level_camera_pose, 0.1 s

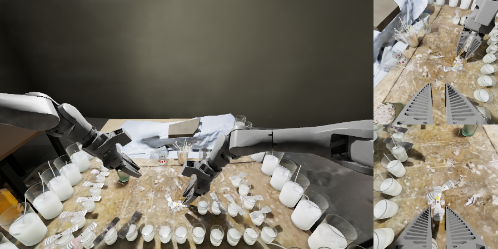R 1 630 423, -44 90 1, 4 1 100, 32. L -208 501 461, 46 87 21, 43 0 -90, 32. Base. Camera 678, 1 50 87, 100 -1 0
R500658356456590501504501600032 L448625365546587521543500410032 B500500500

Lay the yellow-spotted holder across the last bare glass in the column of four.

R500661356456590501504501600033 L448625365546586521543500409033
